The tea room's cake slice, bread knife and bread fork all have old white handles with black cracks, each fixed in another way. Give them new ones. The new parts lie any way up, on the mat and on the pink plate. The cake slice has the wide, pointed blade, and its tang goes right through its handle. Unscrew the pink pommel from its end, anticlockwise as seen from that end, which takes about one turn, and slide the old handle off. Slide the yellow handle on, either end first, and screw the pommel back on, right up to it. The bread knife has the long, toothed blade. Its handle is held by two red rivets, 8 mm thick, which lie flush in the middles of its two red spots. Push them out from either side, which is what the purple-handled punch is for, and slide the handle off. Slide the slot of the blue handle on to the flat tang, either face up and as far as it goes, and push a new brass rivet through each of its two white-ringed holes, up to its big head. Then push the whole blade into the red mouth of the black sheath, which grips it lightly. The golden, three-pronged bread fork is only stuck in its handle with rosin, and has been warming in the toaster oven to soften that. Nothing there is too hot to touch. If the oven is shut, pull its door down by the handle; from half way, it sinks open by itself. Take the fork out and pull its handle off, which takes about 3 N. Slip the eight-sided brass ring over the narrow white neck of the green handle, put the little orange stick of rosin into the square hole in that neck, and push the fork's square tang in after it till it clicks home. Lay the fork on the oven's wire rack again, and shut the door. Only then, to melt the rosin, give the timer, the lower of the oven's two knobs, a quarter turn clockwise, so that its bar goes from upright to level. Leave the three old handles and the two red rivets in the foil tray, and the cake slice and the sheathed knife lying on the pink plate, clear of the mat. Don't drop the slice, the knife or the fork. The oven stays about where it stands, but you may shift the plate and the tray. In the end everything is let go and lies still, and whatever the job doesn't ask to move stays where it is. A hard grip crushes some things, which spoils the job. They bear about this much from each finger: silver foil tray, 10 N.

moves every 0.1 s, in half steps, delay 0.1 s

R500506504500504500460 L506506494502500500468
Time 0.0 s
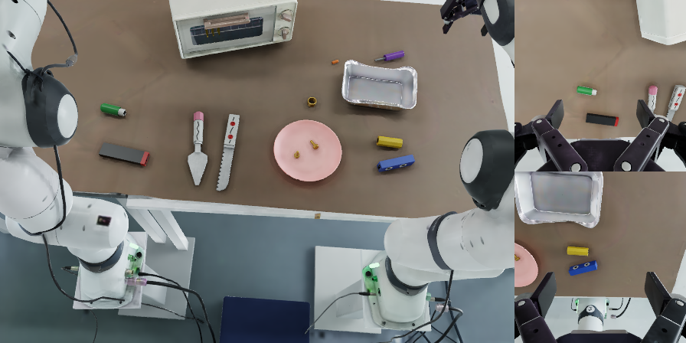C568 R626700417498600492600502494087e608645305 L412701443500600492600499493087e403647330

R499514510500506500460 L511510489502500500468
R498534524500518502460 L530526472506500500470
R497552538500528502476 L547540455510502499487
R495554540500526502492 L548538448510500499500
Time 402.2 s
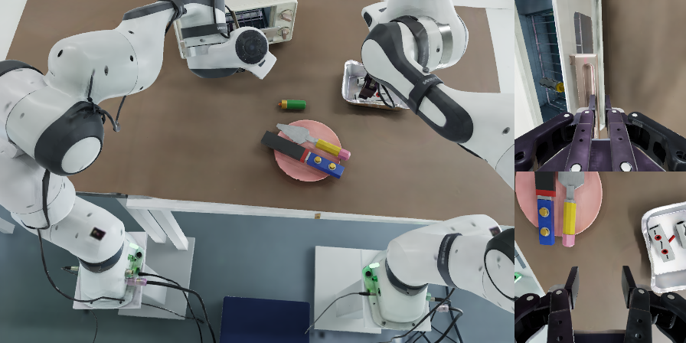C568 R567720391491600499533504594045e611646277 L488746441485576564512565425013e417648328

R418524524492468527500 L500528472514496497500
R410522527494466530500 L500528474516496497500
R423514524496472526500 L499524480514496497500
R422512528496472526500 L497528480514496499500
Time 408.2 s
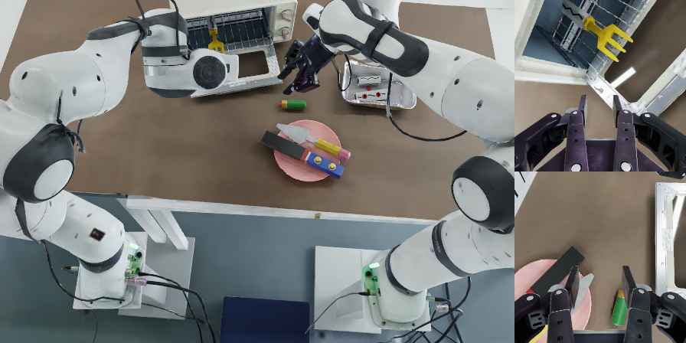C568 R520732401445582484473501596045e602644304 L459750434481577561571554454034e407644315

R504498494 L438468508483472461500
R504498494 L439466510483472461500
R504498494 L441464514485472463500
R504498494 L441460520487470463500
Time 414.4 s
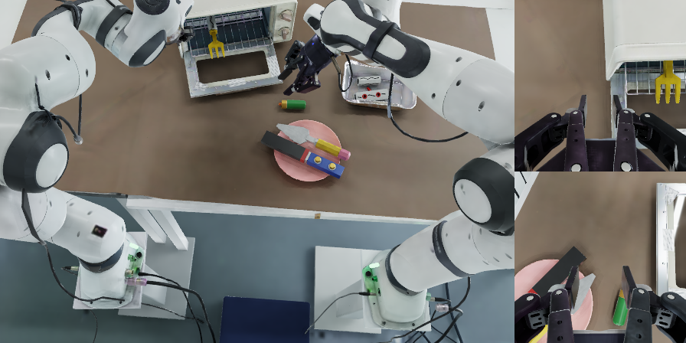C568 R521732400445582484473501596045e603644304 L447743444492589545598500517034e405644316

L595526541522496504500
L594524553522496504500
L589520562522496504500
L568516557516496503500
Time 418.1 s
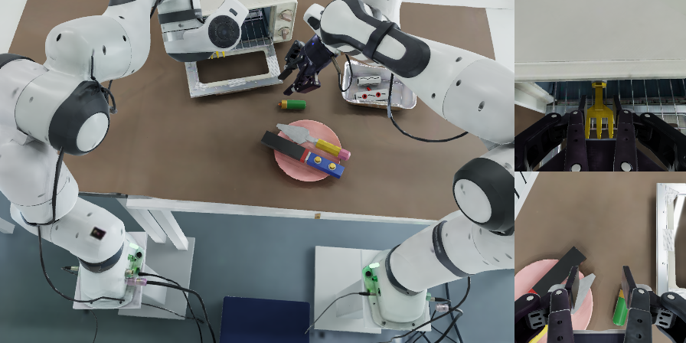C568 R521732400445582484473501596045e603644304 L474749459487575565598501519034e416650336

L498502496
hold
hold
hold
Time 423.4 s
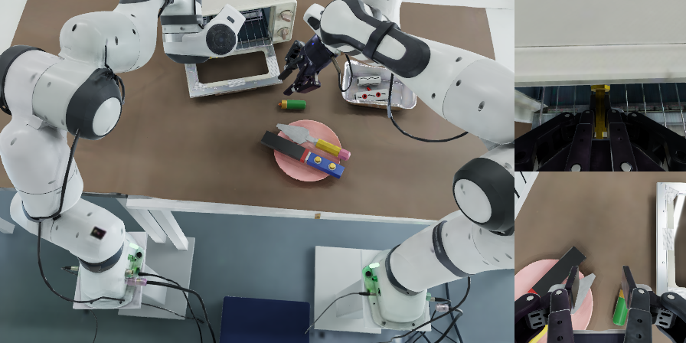C568 R521732400445582484473501596045e603644304 L472761465487575565598501518012e419654344

L494506502500498502488
L494506502500498502488
L494506502
L494506502
L494506502
L494506502
R492518507 L494502502
R485534511 L494500502
R485534511 L496492498
R485532513 L496484494
R487524513 L498480476
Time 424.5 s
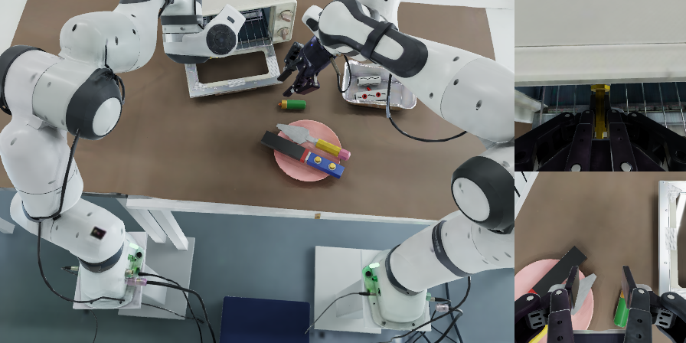C568 R520734400446582482472502596045e602644305 L472761465487575565598501518012e419654344

R489516515 L503474460
R489512515 L507472433
R489510515 L516472411
R489510511 L524474392
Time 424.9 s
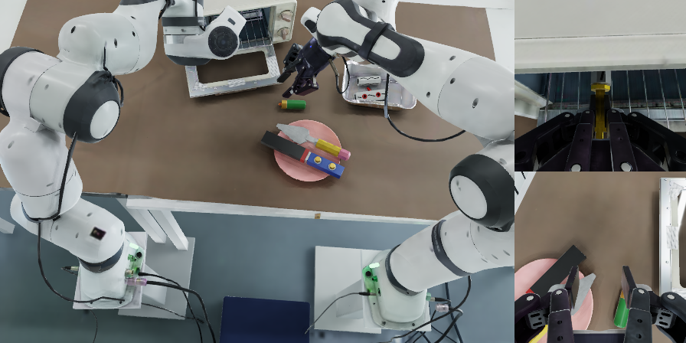C568 R520735401446582483472502596045e601645306 L471760460484574565598504519012e418653341

R488508507 L532474385500500494490
R490502505 L536472387498504494490
R492498503 L538470391498506494490
R496496500 L535468401492516495490
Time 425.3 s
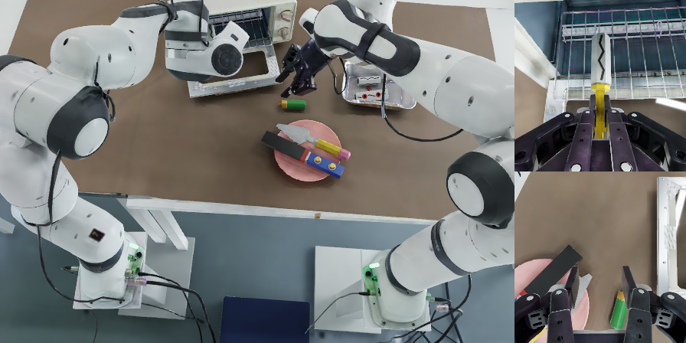C568 R519737402445582484473501596045e601645307 L474759446484575564598506518012e416649332

R496494500 L536466409488524497490
R498496500 L534464419482536499490
R500496500 L537460427480544501490
L539460433478550502490
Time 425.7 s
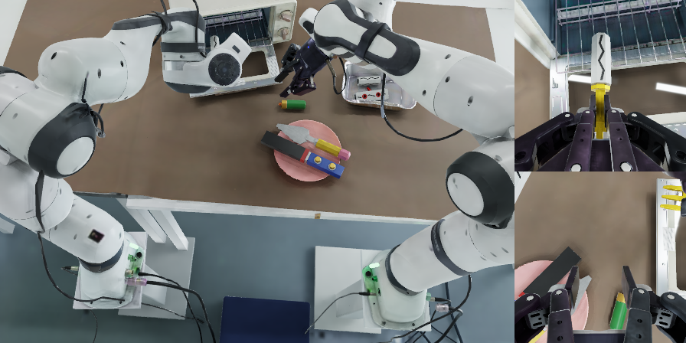C568 R519736402445582484473501596045e601645307 L475757435489580560599510505012e413646324

L539458435480552499490
L542458437482554497490
L542456439484556497490
L540454439486556495490
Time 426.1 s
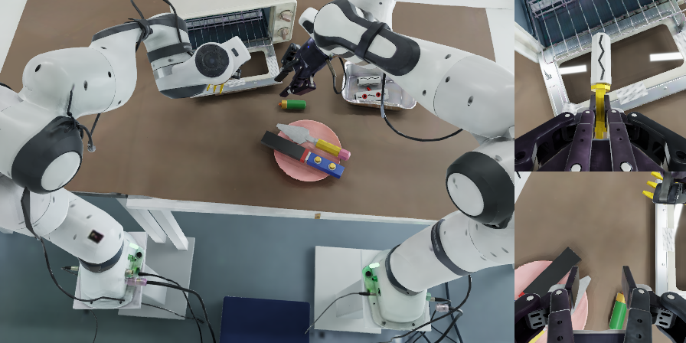C568 R519736402445582484473501596045e601645307 L478755426499586550597513479012e409645318

L540452441488556495490
L542452441489556493490
L542450443491558491490
L542450443493558488490
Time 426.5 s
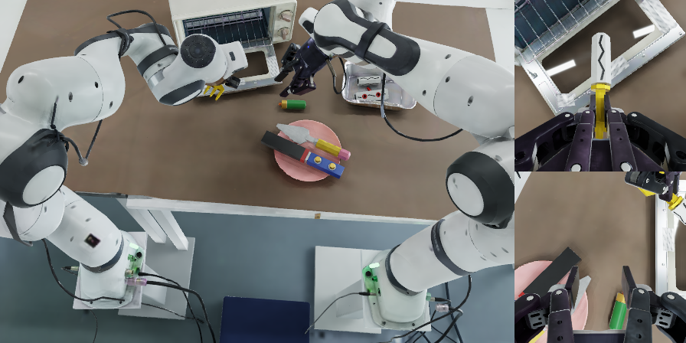C568 R519736402445582484473501596045e601645307 L481752418510591540587512453012e405644313

L540450445495556488490
L538450445495556486490
L536450445497556486490
L536448443497556486490
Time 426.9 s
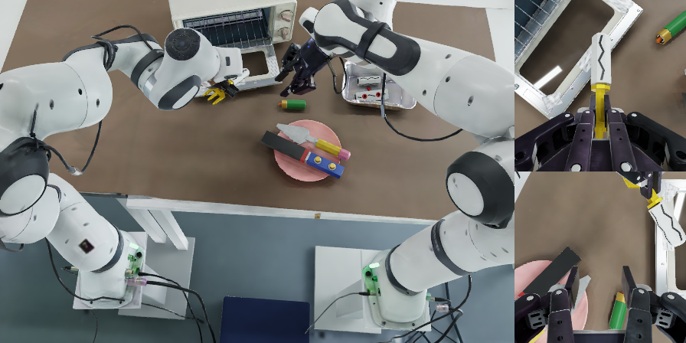C568 R519736402445582484473501596045e601645307 L484750410521593531571508430012e399644310

L536446443497556484490
L531452458499540484490
L529452464501538484490
L530456466501534484490
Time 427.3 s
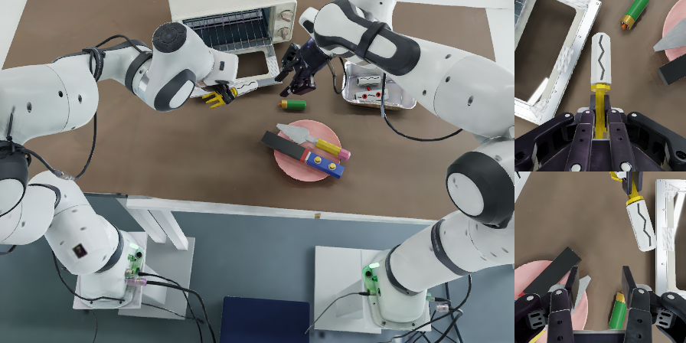C568 R519736402445582484473501596045e601645307 L485747403529593522553504415012e393644309

L530456468501534484490
L528458476501524484490
L527458480503522484490
L527460482503520484490
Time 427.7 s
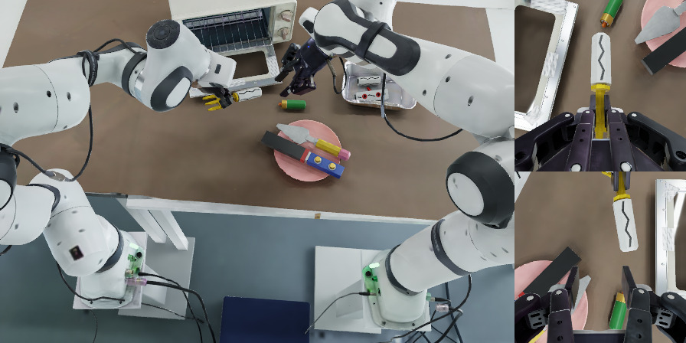C568 R519736402445582484473501596045e601645307 L487746400533593517541502409012e389645309

L527460480503522482490
L527460480501522482490
L525460484501518484490
L523460486503514484490
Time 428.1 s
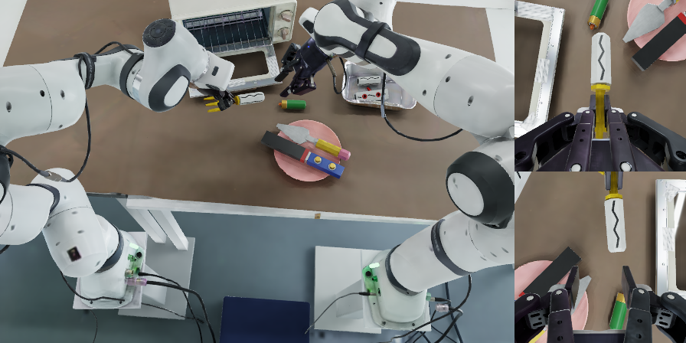C568 R519736402445582484473501596045e601645307 L487745397536592513532501405012e387645309

L523460488503512484490
L524460492503510484490
L522462494503508484490
L522464498503504486490
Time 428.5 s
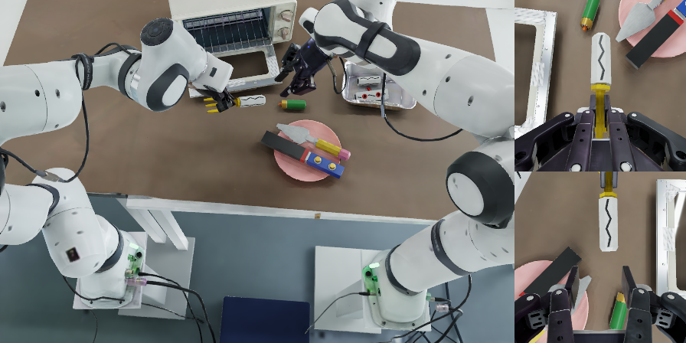C568 R519736402445582484473501596045e601645307 L488745396537592511528501404012e385645309

L522464498503504486490
L522466498503502486490
L522466498503502486490
L518468503503502488490
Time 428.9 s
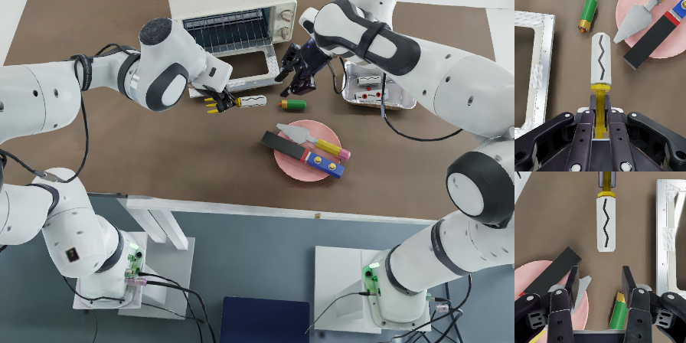C568 R519736402445582484473501596045e601645307 L489743395540591511527500404012e384645309

L512476505503500492490
L506488506
L504496506
L502504504
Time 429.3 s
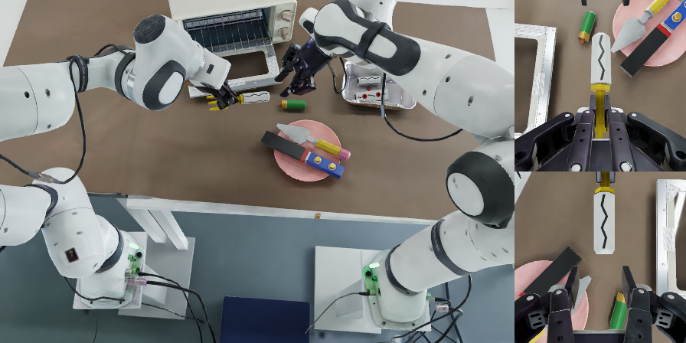C568 R519736402445582484473501596045e601645307 L490739395543589512527500404012e383646308

L502506502
L500506502
L500506502
L500506502
L500506502
L502504502
L502504504
L502502504
L502502504
hold
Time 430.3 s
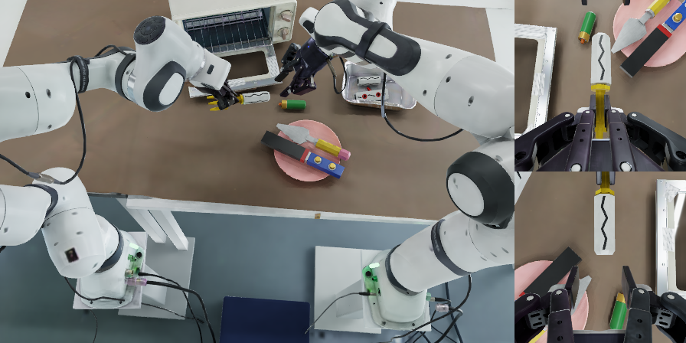C568 R519736402445582484473501596045e601645307 L490740395543589512527500404012e383646308

hold
hold
L502496502
L502496502
hold
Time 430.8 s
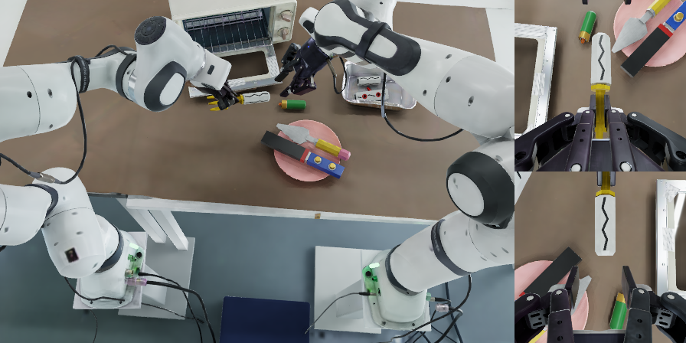C568 R519736402445582484473501596045e601645307 L490740395543589512527500404012e383646309

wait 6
R494502500
R486502499
R466508498502502498500
R450512496
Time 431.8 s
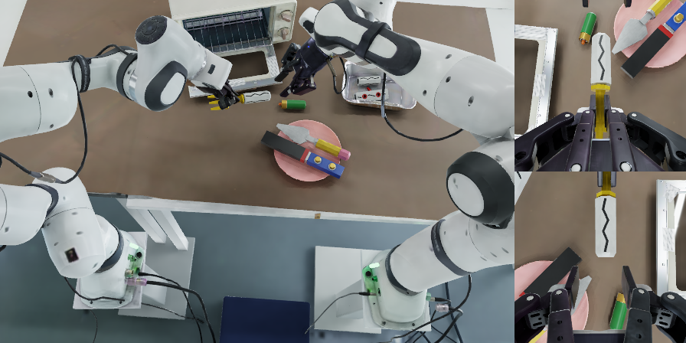C568 R518736401445582483472501596045e601645306 L491740395543589512527501404012e383646309

R452512499
R452522503
R459530509
R461536513
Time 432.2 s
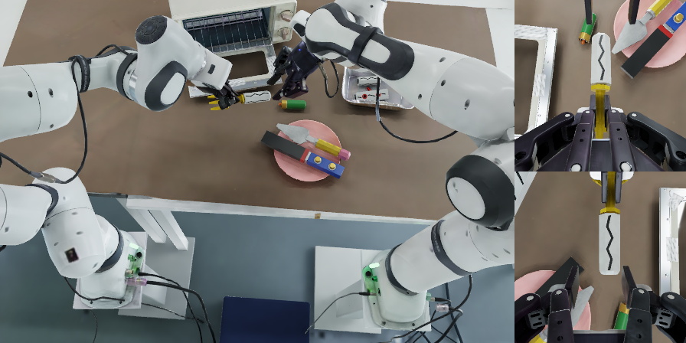C568 R513736399445582483472501596045e600645306 L491740395543589512527500404012e383646309

R465536515
R467536516
R469534516
R469532514
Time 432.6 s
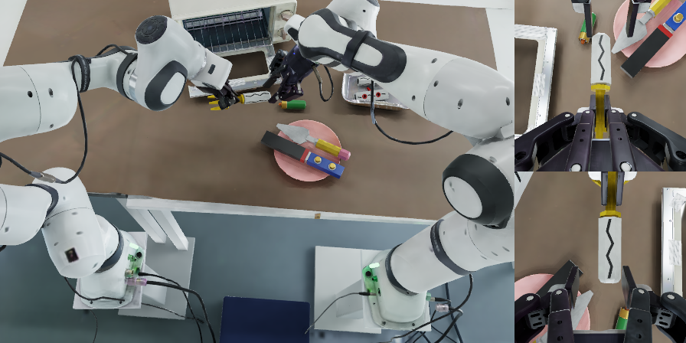C568 R511739398446583484472501596045e599645308 L491740395543590512527500404012e383646309

R469532514
R469528514
R471526514
R473526514
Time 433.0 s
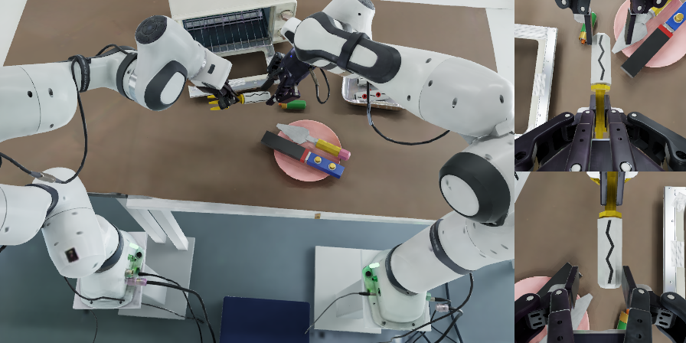C568 R509741398447583484472501596045e598645309 L490740395543590512527500404012e383646309

R475522514
R477520514
R477518514
R479518516
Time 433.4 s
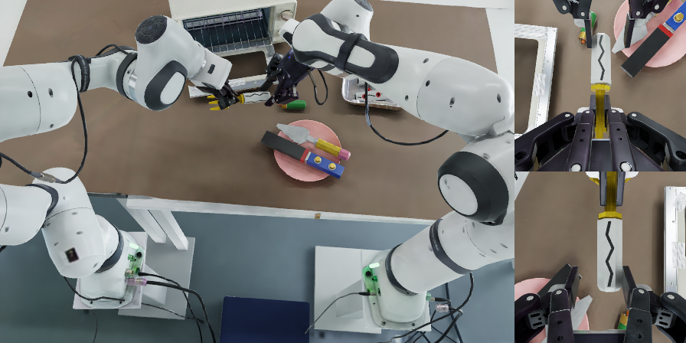C568 R509742398447583483472501596045e597646309 L490740395543590512527500404012e383646309

R479518516
R483516513
R487512511
R493504509
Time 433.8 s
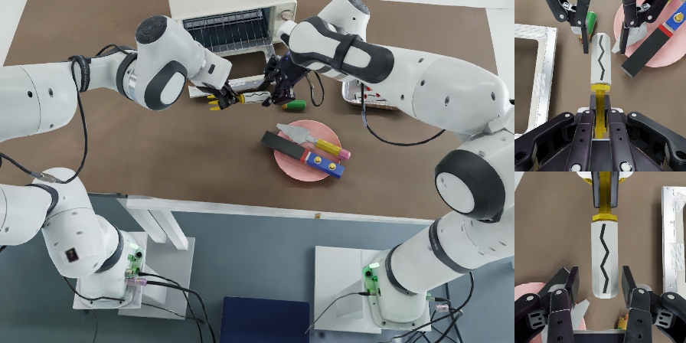C568 R507745399446583485474501597045e596646310 L490740395543590512527500404012e383646309

R494496506
R498492506
R498492504
R500496502
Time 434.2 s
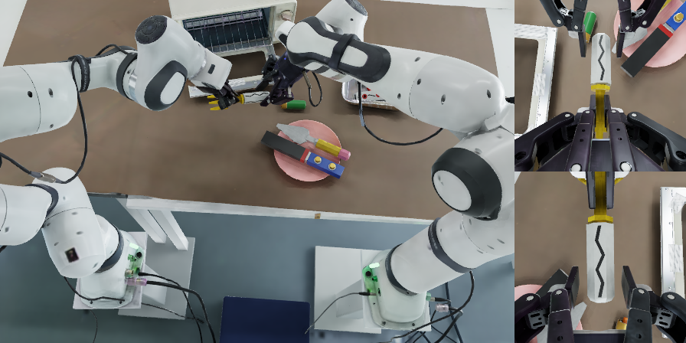C568 R506744400445582485474500597045e596646311 L490740395543590512527500404012e383646309

hold
hold
R504502498
R504500498
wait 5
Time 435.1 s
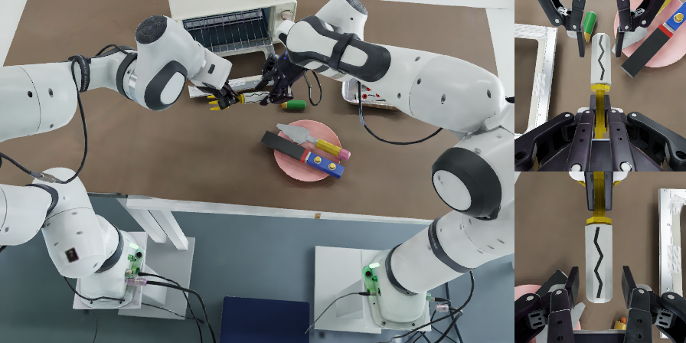C568 R506744400445582485473500596045e595646311 L490740395543590512527500404012e383646309

hold
hold
hold
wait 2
R500498500500500498460
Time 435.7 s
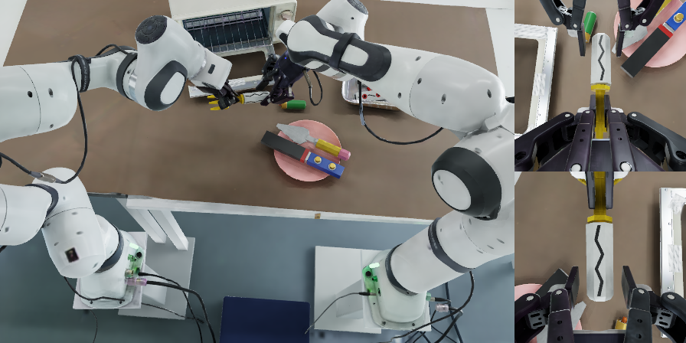C568 R506744400445582485473500596045e596646311 L490740395543590512527500404012e383646309

R500498500500500498460
R500500500500500498460
R500500500500500498472
R500502500500500498474
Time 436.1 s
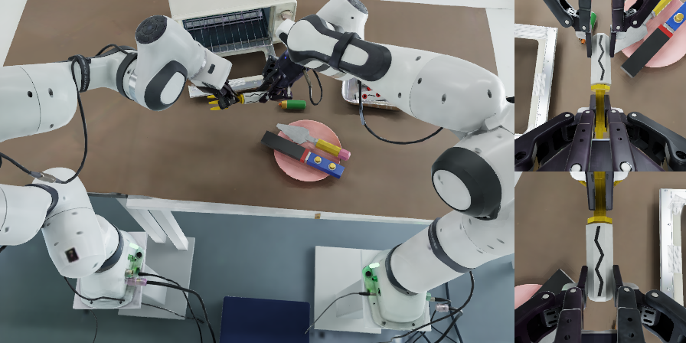C568 R506744400445582485473500596026e596646311 L491740395543590512527500404012e383646309

R500502500500500498474
R500502500500500498474
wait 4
R502502500
R504502500
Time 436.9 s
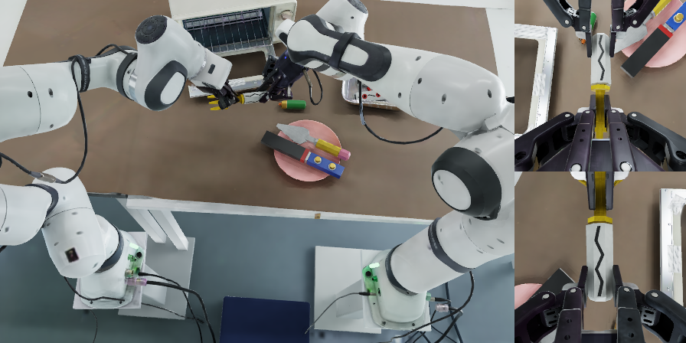C568 R506744400446582485473500596026e596646311 L491740395543590512527500404012e383646309

R510504501
R516504503
R531506508
R543508511
R561512516
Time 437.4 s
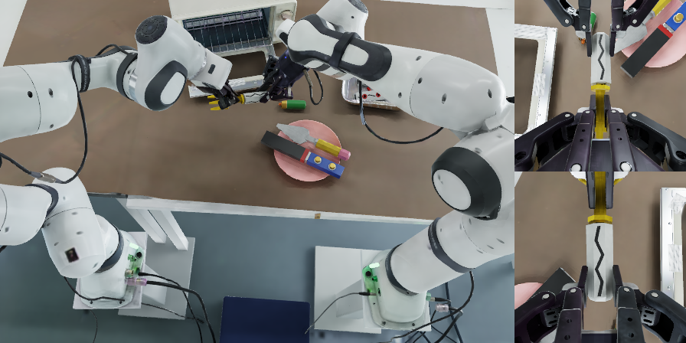C568 R507744400446583484473501596026e596646311 L491740395543590512527500404012e383646309

R574514519
R576514519
R571514515
R557510508
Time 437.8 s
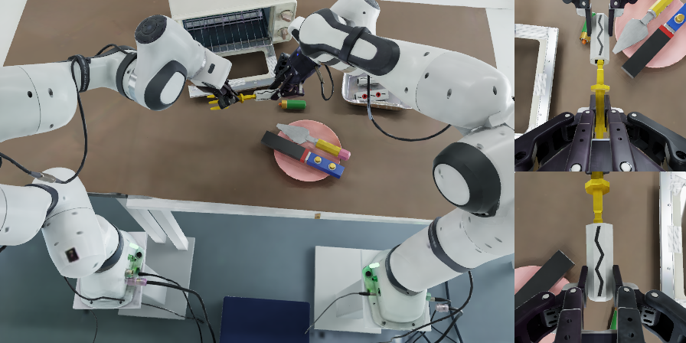C568 R517746404446583484474502597026e597646312 L490740396543589513527500404012e383646308

R540508499
R534504496504498500490
R534504496504500498490
R558506504504502494490
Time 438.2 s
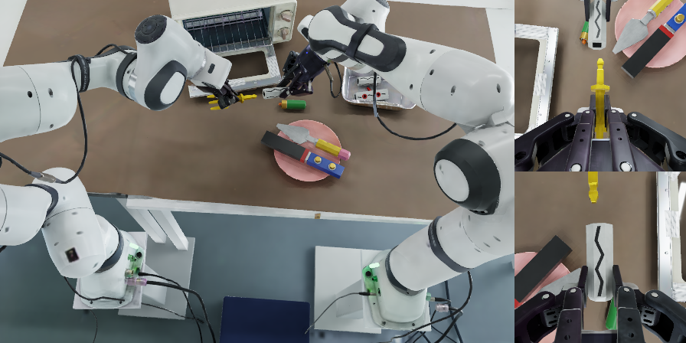C568 R521747406447583484475502597026e598646312 L490740396543589513527500404012e383646308

R581508510503506490490
R577506509501508492490
R585504508499510490490
R589502506499510490490
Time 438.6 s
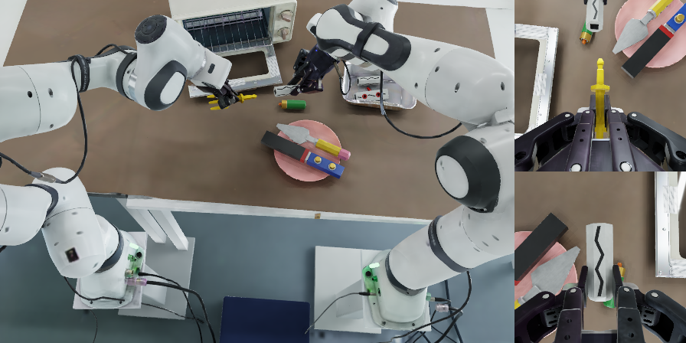C568 R531749410451586486477503597026e599646313 L490740396543589513527500404012e383646308

R593502507499512488490
R597502509501512488490
R599500509501514486490
R595500509501512486490
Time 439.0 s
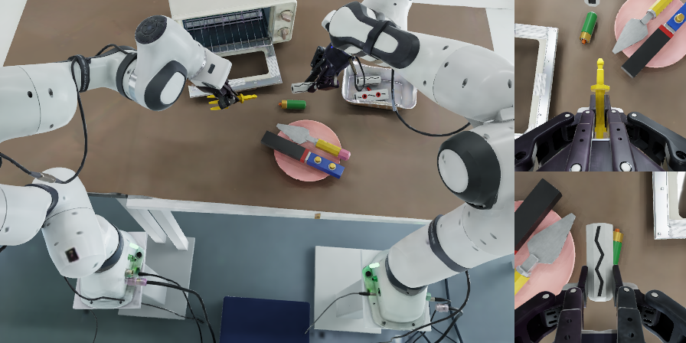C568 R544751414458590488483505598026e600646313 L490740396543590512527500404012e383646308

R595498507501512486490
R595498509501512488490
R593496509501514488490
R593496511503514488490
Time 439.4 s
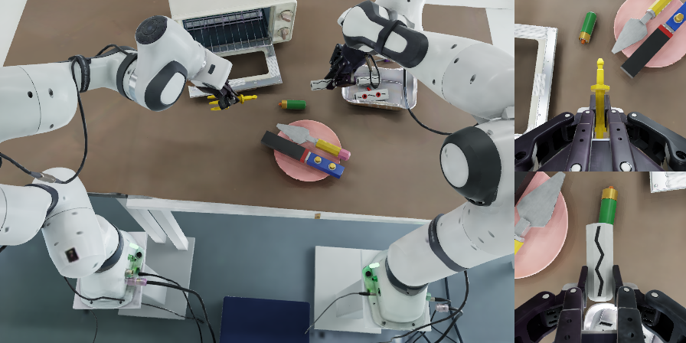C568 R559753418465593491489506599026e602646314 L491740395543590512527500404012e383646308

R593496513503514488490
R589496514503512488490
R589498518503512488490
R590498520503512488490
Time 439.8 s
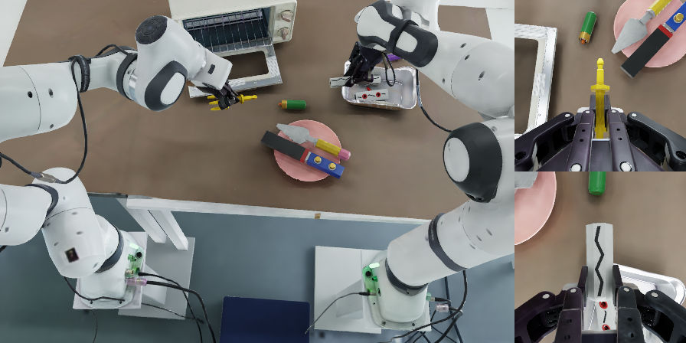C568 R573754421472596493495506600026e604646314 L491740395543590512527500404012e383646308

R588500522505514488490
R588504526505514488490
R588506530505514488490
R587508534505512486490
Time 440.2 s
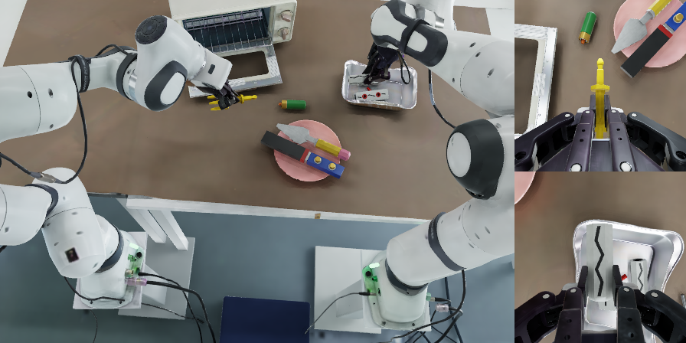C568 R587755424478597495502506600026e605646314 L491740395543590512527500404012e383646308

R589514538507512485490
R589518540507514485490
R583520538507512487490
R581528538505512488490
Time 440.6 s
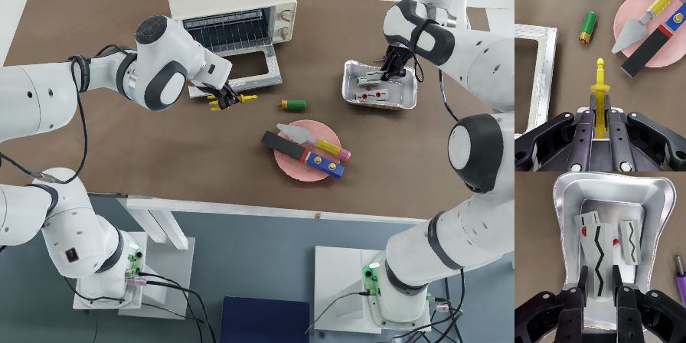C568 R600756428485599498509504600026e606647317 L491740395543590512527500404012e383646308

R577532537505512488490
R554528530505508492490
R538540525506506494490
R524546520506504496490
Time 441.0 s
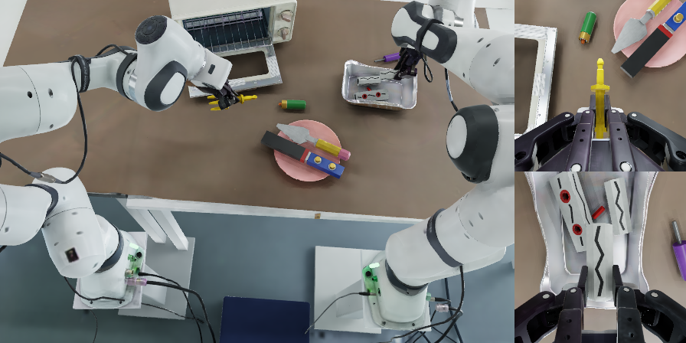C568 R610760431490600499514502599026e606648320 L491740395543590512527500404012e383646308

R517542515506502496490
R511542511
R506538506
R504534504
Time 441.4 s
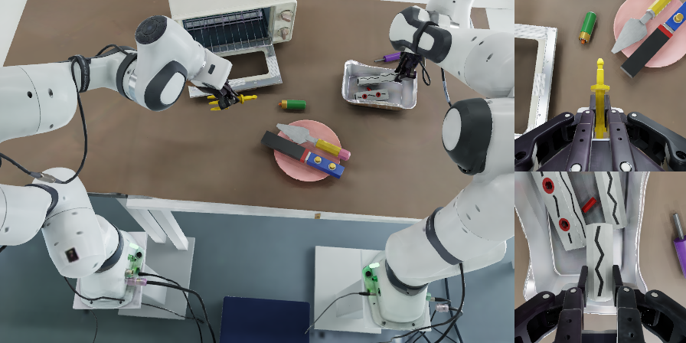C568 R611766433492600499514502599026e606650324 L491740395543590512527500404012e383646308

R504530502
R502522500
R502522498
R500522498
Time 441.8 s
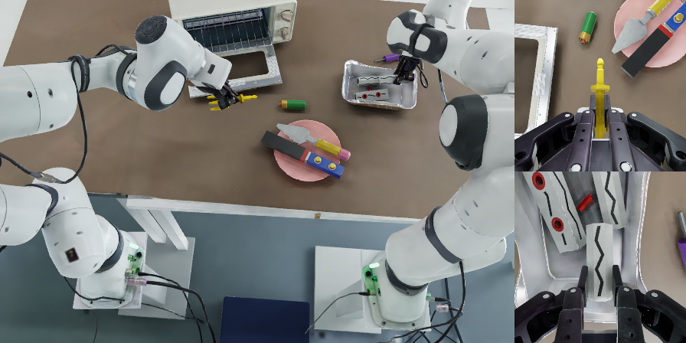C568 R612769433493600499515502599026e606650326 L490740395543590512527500404012e383646308

R500524498
R500520498
R498518500
R498520500
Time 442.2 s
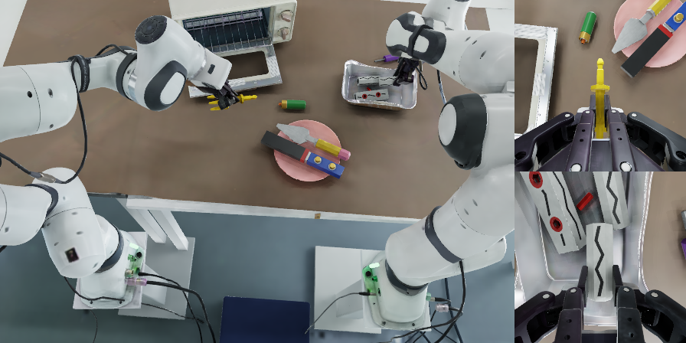C568 R612770433493600499515502599026e606651326 L490740395543590512527500404012e383646308

R498520500
R498518500
R498518500
R498518500
R498518500504500504514
R498516500504500504512
R498516500504500504512
R496514500504500504506
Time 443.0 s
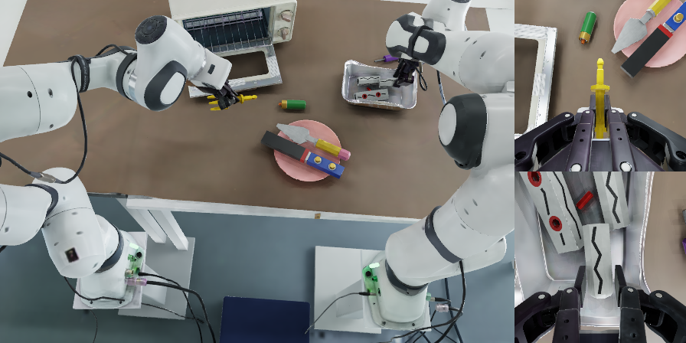C568 R612772433493600500515501599038e606651327 L490740395543590512527500404012e383646308

R494508500
R494498500
R496492500
R498490500
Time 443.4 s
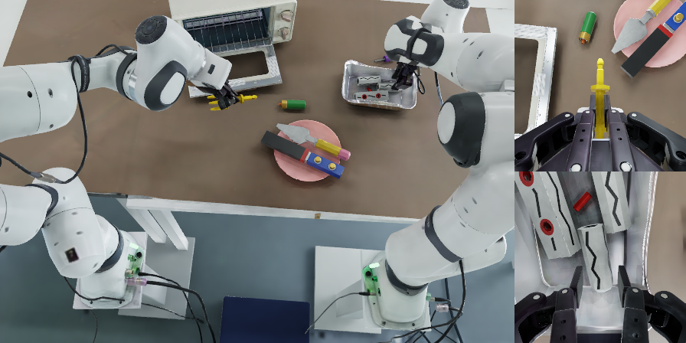C568 R612774433492600501515500599038e606651328 L490740395543590512527500404012e383646308

R500490498
R500492498
R498492498
R498492498
R498492498
R500492498
